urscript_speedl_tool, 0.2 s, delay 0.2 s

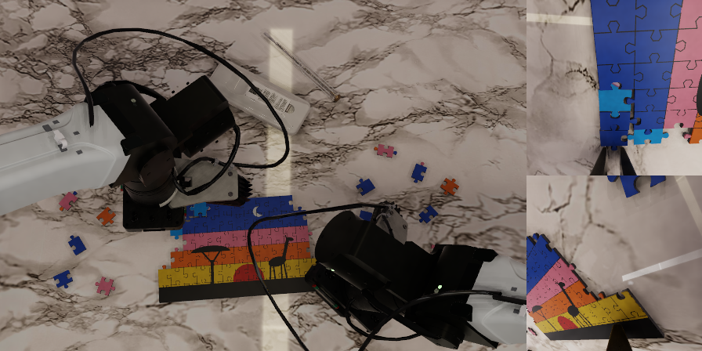R 82 843 153, -44 88 20, 69 47 -55, 0. L -110 846 244, 0 100 -1, 5 -1 -100, 10. Camera 859, 2 95 32, 100 -2 0

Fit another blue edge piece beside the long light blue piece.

speedl(in_tool([0.000, 0.000, 0.000, 0.00, 0.00, 0.00]), a=5) # right
rq_move(255) # right
speedl(in_tool([-0.001, 0.001, 0.001, 0.00, 0.00, 0.00]), a=5) # left
rq_move(229) # left
